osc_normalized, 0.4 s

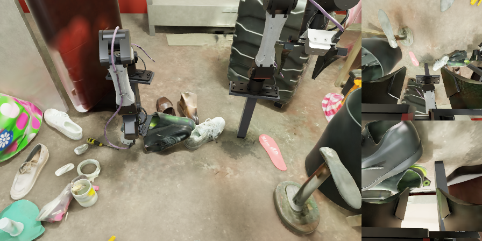R 128 -206 153, -38 -1 -92, -6 -100 4, 67. L 278 327 619, 48 -1 -88, 0 -100 0, 87. Camera 866 121 1019, -66 -12 -74, -19 98 0

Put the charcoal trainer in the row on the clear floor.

[-0.143, 0.010, -0.163, 0.003, -0.003, -0.004, -0.51, 0.000, 0.000, 0.000, 0.000, 0.000, 0.000, -1.00]
